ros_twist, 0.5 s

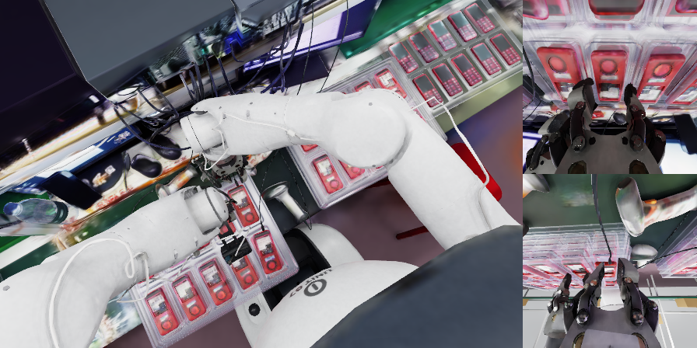R 398 15 39, -27 2 -96, -8 -100 0, 22. L 326 110 28, 0 -2 -100, 2 100 -2, 50. Camera 235 25 849, 16 -10 -98, -51 -86 0

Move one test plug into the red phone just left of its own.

right_twist: {linear: {x: -0.004, y: 0.000, z: -0.018}, angular: {x: 0.00, y: 0.00, z: 0.00}}
right_gripper: {position: 0.021}
left_twist: {linear: {x: -0.001, y: 0.005, z: -0.017}, angular: {x: 0.00, y: 0.00, z: 0.00}}
left_gripper: {position: 0.051}
